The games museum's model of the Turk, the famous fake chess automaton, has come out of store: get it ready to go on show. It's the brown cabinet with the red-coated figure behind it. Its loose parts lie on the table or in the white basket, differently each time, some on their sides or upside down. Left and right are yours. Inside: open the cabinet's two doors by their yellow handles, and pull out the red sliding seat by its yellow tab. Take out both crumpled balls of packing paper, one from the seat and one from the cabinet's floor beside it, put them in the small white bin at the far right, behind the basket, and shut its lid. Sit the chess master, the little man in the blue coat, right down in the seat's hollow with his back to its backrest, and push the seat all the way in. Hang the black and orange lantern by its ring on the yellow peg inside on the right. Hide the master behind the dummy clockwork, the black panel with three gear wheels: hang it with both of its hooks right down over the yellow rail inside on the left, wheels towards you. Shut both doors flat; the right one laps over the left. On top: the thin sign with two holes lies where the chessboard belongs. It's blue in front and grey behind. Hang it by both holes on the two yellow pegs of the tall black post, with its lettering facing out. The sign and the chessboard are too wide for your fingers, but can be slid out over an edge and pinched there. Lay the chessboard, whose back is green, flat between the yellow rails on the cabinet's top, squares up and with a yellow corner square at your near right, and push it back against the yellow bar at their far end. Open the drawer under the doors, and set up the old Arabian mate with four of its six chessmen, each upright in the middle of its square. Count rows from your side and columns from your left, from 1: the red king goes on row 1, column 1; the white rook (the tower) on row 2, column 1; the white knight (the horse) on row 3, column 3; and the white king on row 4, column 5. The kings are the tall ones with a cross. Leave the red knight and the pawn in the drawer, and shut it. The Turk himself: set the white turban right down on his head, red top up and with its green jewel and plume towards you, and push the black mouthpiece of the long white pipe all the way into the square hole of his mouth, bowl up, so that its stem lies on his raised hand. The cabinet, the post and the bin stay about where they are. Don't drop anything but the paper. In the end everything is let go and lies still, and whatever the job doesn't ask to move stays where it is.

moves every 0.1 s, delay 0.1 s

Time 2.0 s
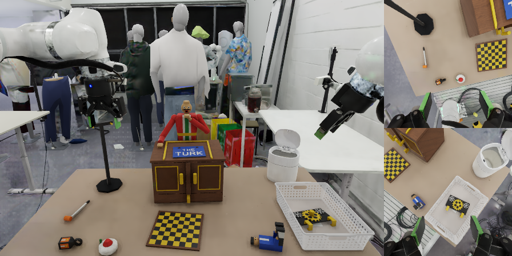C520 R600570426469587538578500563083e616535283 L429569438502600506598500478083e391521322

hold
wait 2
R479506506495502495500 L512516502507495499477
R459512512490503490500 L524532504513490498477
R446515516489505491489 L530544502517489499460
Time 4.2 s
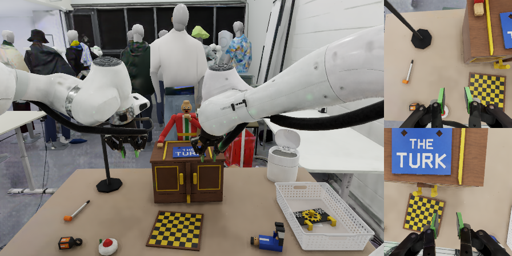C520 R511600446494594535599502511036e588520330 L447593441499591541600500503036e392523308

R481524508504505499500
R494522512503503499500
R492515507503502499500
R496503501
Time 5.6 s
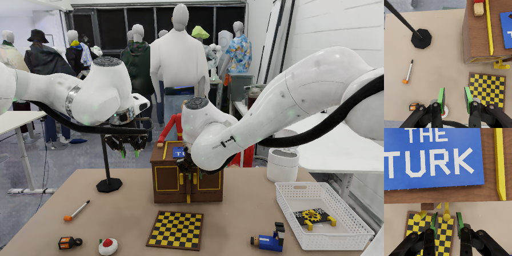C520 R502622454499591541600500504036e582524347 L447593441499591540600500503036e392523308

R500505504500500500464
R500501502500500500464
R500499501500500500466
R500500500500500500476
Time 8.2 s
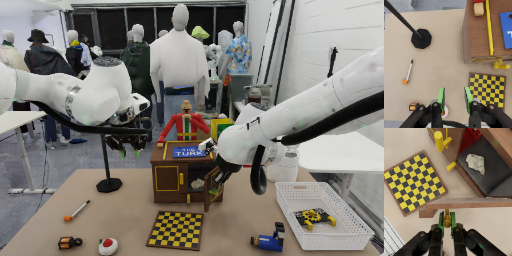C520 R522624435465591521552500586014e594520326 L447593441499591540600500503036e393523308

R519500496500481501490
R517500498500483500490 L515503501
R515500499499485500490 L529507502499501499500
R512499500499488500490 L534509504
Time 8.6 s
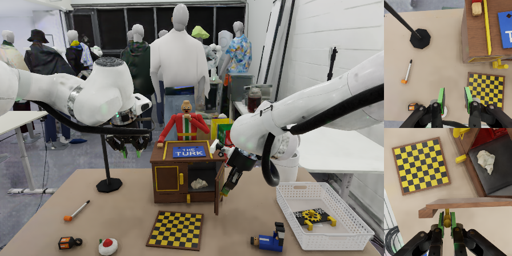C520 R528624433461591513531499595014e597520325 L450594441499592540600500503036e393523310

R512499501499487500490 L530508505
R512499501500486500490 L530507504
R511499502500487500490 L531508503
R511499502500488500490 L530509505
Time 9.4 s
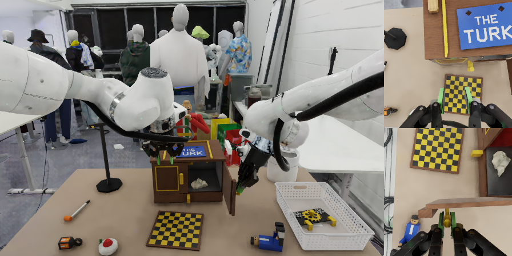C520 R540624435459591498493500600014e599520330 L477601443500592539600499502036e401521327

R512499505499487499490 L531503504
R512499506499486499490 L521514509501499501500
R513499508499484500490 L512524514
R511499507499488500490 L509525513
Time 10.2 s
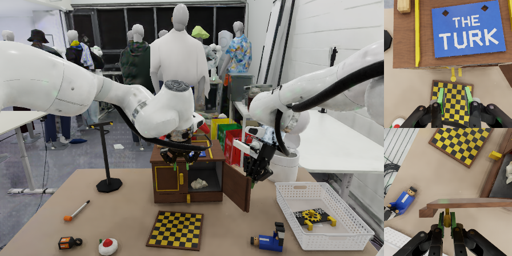C520 R550624440463591481454500589014e595521341 L489609448499592540600499503036e405523342

R500499500501500499520
R499500499500500499512
hold
hold
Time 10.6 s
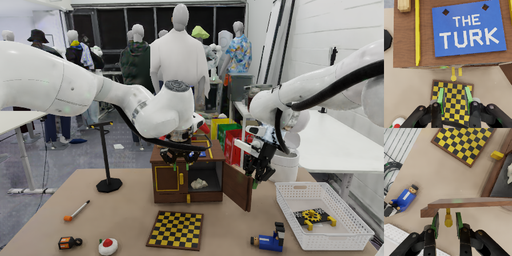C520 R550624440464591480453500588034e595521342 L489610448499592540600499503036e405523341

hold
hold
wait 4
R505488503
R509479505
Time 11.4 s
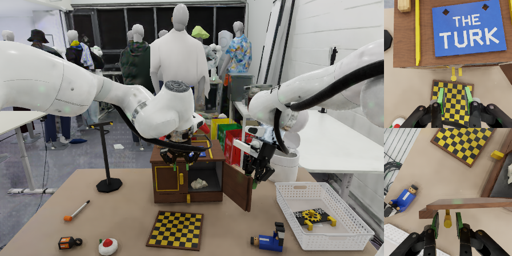C520 R551623441464591480453500588034e595521342 L489610448499592540600499503036e405523341

R508480503
R506485501
R504489501
R505486502
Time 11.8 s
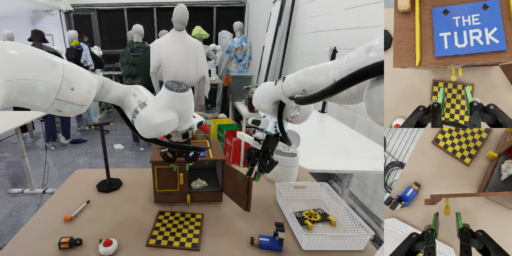C520 R553616443464591481453500588034e596521341 L489610448499592540600499503036e405523341

R505488501
R504492500
R503493500
R503492500
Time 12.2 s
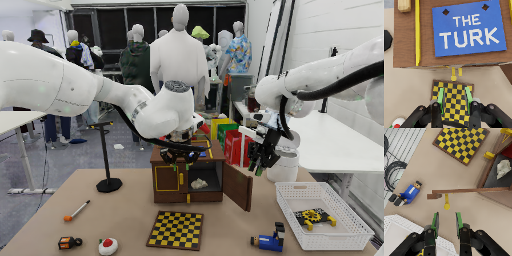C520 R555612443464591480453500588034e596521341 L489610448499592540600499503036e405523341

R503492500
R503492500
R503495500
R502497499
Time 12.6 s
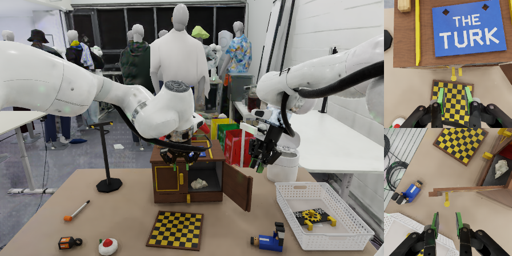C520 R556609444464591480453500588034e596521341 L489610448499592540600499503036e405523341

R501499499
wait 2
L500513506
L500526511
L501534515
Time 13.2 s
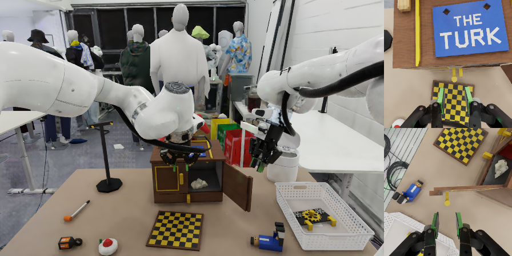C520 R556609444464591480453501588034e597521341 L489615450499592540600500503036e406524344

L501530515
L500517510
L501512506
L501505504500500500464
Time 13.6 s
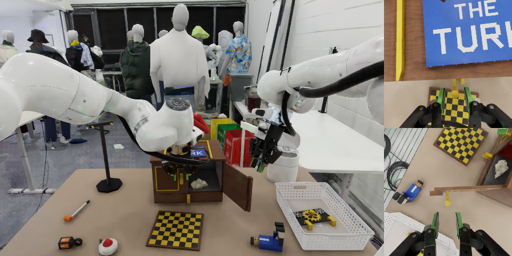C520 R556609444464591480453501588034e597521341 L489624454499592540600499503036e407526351

L501502502500500500464
L501499501500500500467
L500499500500500500476
L500500501500500500485
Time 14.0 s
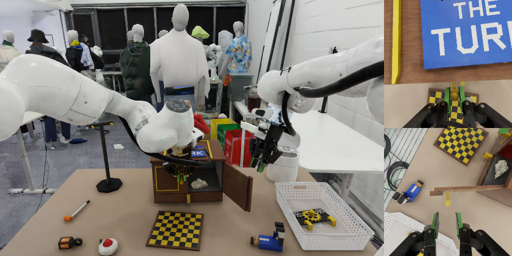C520 R556609444464591480453501588034e597521341 L489625454499592540600500503014e407526351

L500500501500500500486
L500500501500500500486
L500500501500500500486
L500500501
L500500501
L500500501
L500500501
L498499492500509500490
L495499484500517500490
L492500477500520499490
L490499477500519499490
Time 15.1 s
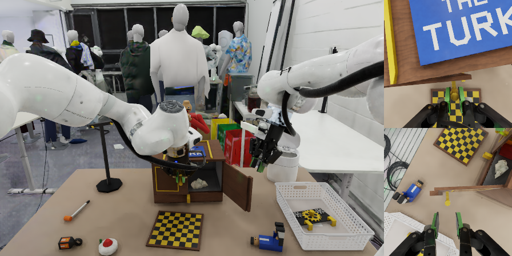C520 R556609444464591480453501588034e597521341 L488625451505591540599500486014e406525347

L489499479499518500490
L487499479499519500490
L486499481500519499490
L485499481500519499490
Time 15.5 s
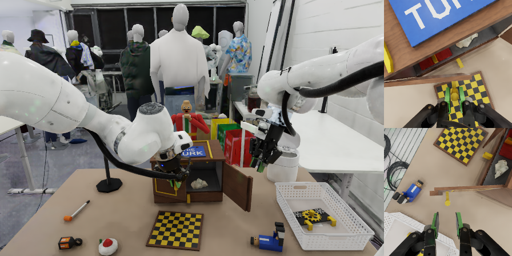C520 R556609444464591480453501588034e597521341 L484625443516592537591500459014e403522337

L484499483500519499490
L482499484500519500490
L481499486500519499490
L481499487500519499490
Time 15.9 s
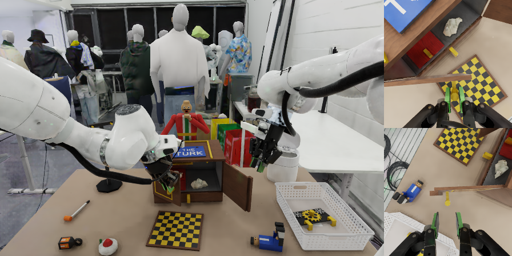C520 R556609444464591480453501588034e597521341 L478625437526592531576500435014e399521329

L480499489499519499490
L479499490499519499490
L479499492499519499490
L479499494500519499490
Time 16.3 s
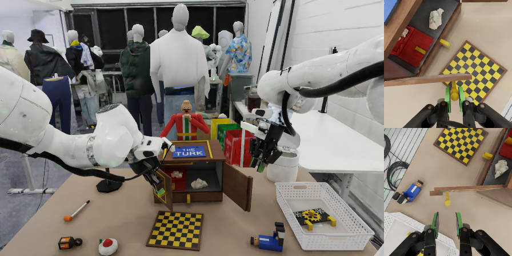C520 R556609444464591480453501588034e597521341 L470625433534592521554500416014e393521325

L478499496500519499490
L478499497500519499490
L478499499500518499490
L479499500500518500490
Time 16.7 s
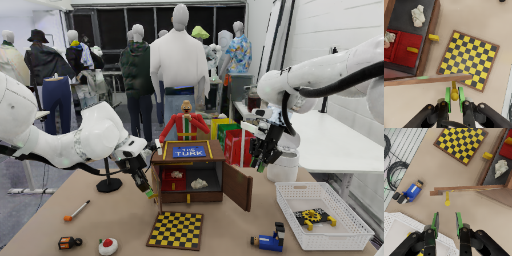C520 R556609444464591480453501588034e597521341 L461625431539592511527500404014e389521325

L479499502500518500490
L479499503499519500490
L480499505499519499490
L480499506499519499490
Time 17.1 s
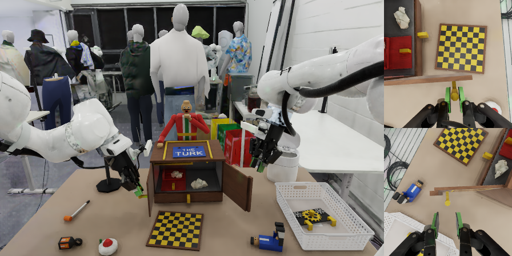C520 R556609444464591480453501588034e597521341 L453625432540592499499500400014e388521328

L481499508500519500490
L482499509500519500490
L483499510500519500490
L484500511500519499490
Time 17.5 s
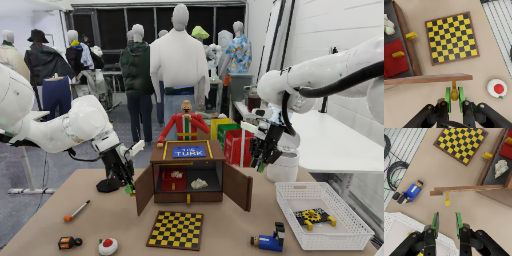C520 R556609444464591480453501588034e597521341 L445625435538592488471500404014e389521334

L491500507499511500520
L498500502499503500520
L502500499500499500520
L502500496500500499512
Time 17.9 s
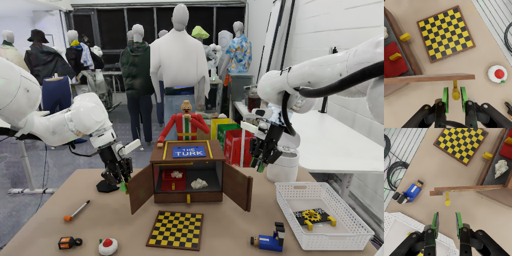C520 R556609444464591480453501588034e597521341 L441625438536592482458499409027e391522340

L501500497
L501499497
L501500498
hold
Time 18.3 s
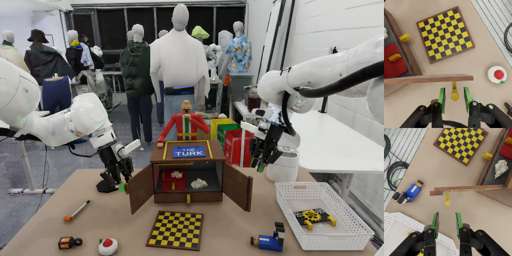C520 R556609444464591480453501588034e597521341 L441625438537591482458499409035e391522339

hold
hold
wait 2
L495488502
L491476504
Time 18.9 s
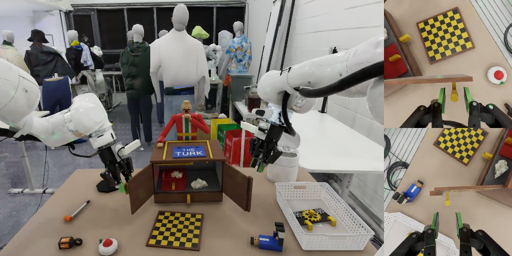C520 R556609444464591480453501588034e597521341 L441624438537591483458500409035e391522339

L484462506
L481459507
L488475505
L496494501
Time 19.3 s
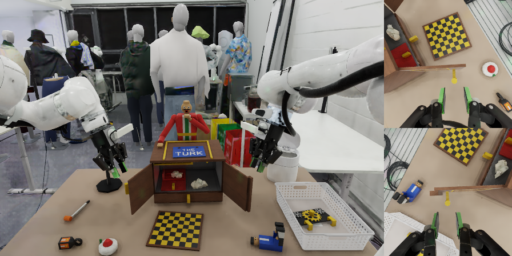C520 R556609444464591480453500588034e597521341 L436610440538591483458500409035e389521336

L501505499
L500502501
hold
hold
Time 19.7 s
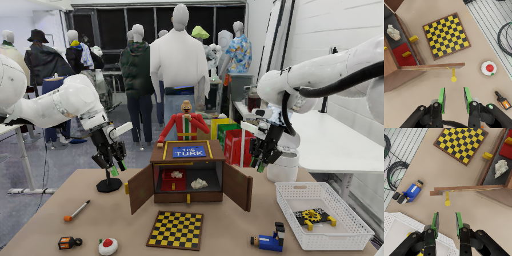C520 R556609444464591480453500588034e597521339 L436610440537591483458500409035e389521336

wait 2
R495486487505510501500
R491471474510519501500
R482472473512525502512
R477488487510527502512
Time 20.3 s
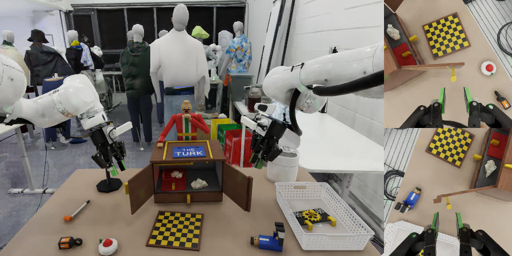C520 R552598436459591500475489596036e602520325 L435610440537591483458500409035e389521336

R470506506508527502522
R467505507508527503514
R468501505508528504524
R469503505508529504517
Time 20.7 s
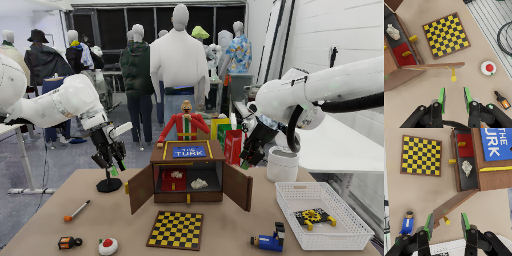C520 R541600438460589524511479597057e604521312 L435610440537591482458500409035e389521337

R468507506508529505518
R467507506508528505509
R475507504506522505510
R481506504504517504500
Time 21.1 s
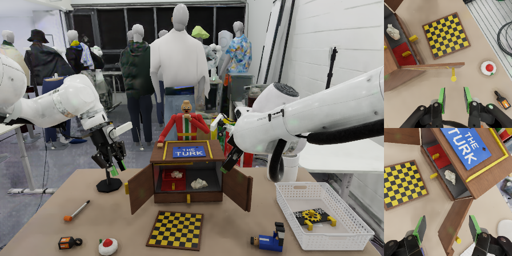C520 R526602440468581550553472580079e596522308 L435610440537591482458499409035e389521337

R486504504504514504500
R484504503504514504500
R483507502504514505500
R485508503504514506500
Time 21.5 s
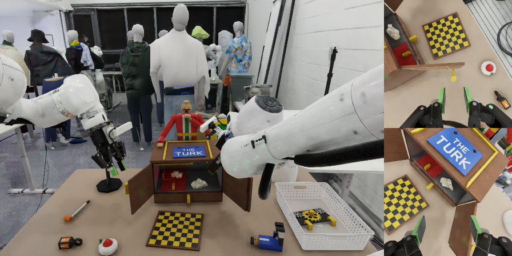C520 R520603441473576559569473567081e588523307 L435610440537591482458499409035e389521337

R484509504504514506500
R484509504504514506500
R486512508504514506500
R488516511504513507500
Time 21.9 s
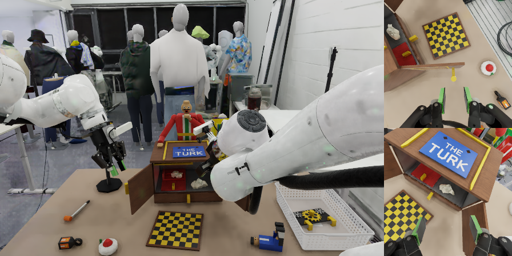C520 R513607443480570569585477548081e575526306 L435610440537591482458499409035e389521337

R489520514504512508500
R488519515504512508500
R489528522504512509500
R491538530504512511500
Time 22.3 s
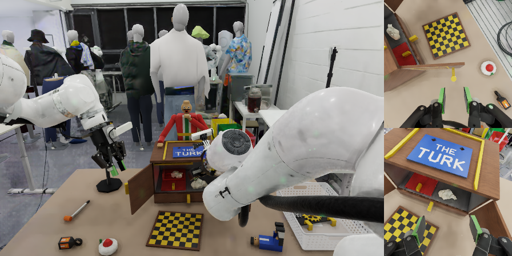C520 R510614448484564575593485533081e561530309 L435610440537591482458499409035e389521337

R495539533504510510500
R495531529504508508500
R492521517502505506500
R495517512501503505500
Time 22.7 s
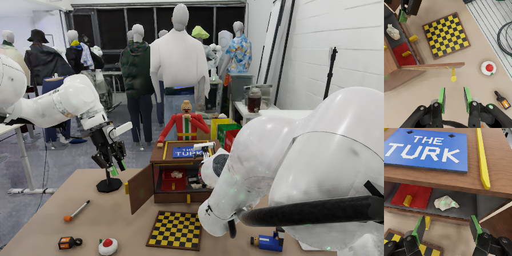C520 R509628459486558580598496520081e545538321 L435610440537591482458499409035e389521337

R498507507500502503500
R498502504
R497500499
R499500500
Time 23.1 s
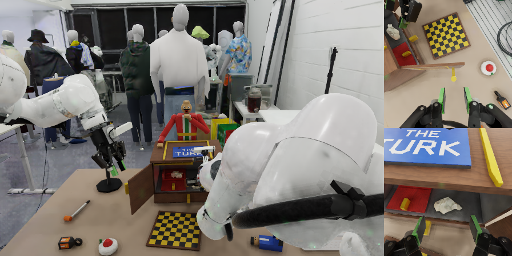C520 R508631462486557581598499518081e542541325 L435610440537591482458499409035e389521337

hold
hold
hold
hold
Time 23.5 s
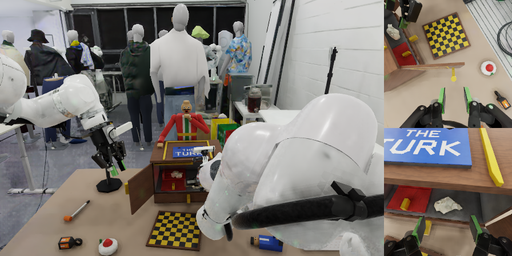C520 R508631462486557581598499517081e542541325 L435610440537591482458499409035e389521337

hold
R497508513
R495516525
R497513522
R497508514
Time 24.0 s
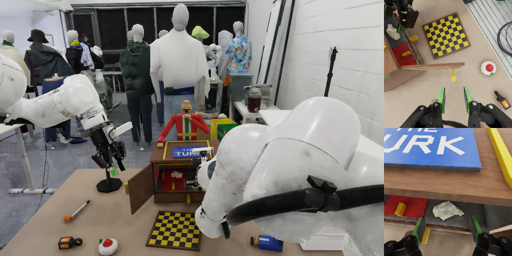C520 R507635468487557581599499517081e539543330 L435610440537591482458499409035e389521337

R494507506
R496508510
R499506512
R498503505
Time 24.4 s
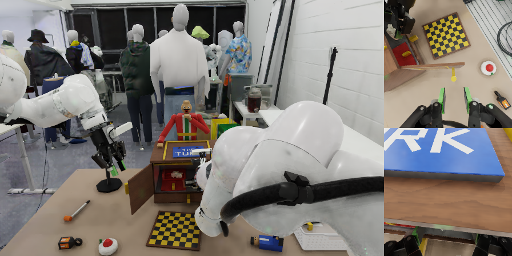C520 R506638472487557581599499517081e537546335 L435610440537591482458499409035e389521337

R498501500
R499500500501500501460
R499499500501500501460
R500500499501500500460
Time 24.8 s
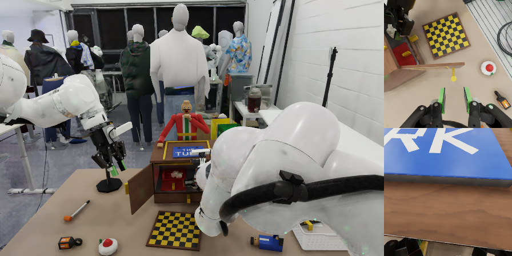C520 R506639473487557581599500517069e537547336 L435610440537591482458499409035e389521337

R500500499500500500460
R500499499500500500460
R500499500500500500460
R500500500500500500460
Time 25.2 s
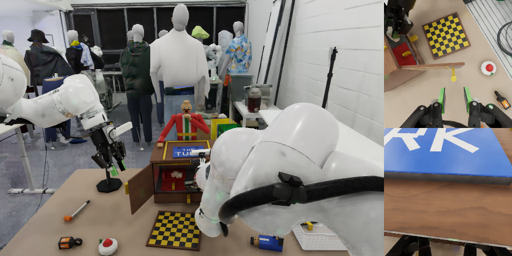C520 R506638473487557581599500517044e537547336 L435610440537591482458499409035e389521337

R500502499500500500462
R500501499500499500478
R500499501500500500487
hold
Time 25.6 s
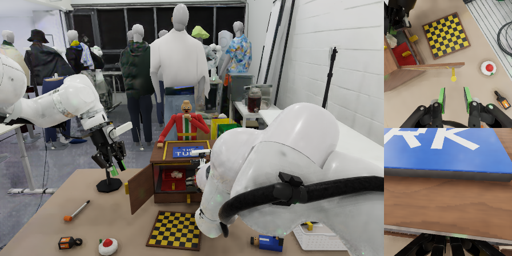C520 R506639472486557581599499517002e537547336 L435610440537591482458499409035e389521337

hold
hold
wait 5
R500492498
R500483496
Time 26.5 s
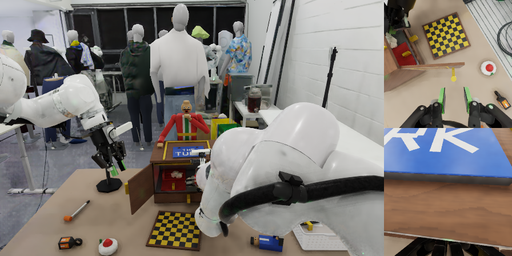C520 R506638473487557581599499517000e537546335 L435610440537591482458499409035e389521337

R500482482
R501488473
R502493470
R502494478
